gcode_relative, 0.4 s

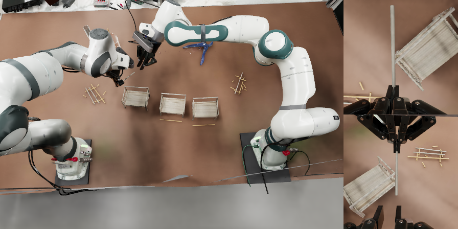R 400 145 190, -39 51 -77, 77 63 3, 20. L 310 269 169, -8 4 -100, -77 -63 3, 3. Camera -224 12 1145, 34 -2 -94, -5 -100 0

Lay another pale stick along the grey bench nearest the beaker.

T1 G91 G1 X0.0 Y0.0 Z0.0 A0.0 B0.0 C0.0 S20.3
T2 G91 G1 X-0.3 Y-9.2 Z3.1 A0.0 B0.1 C-0.4 S0.0
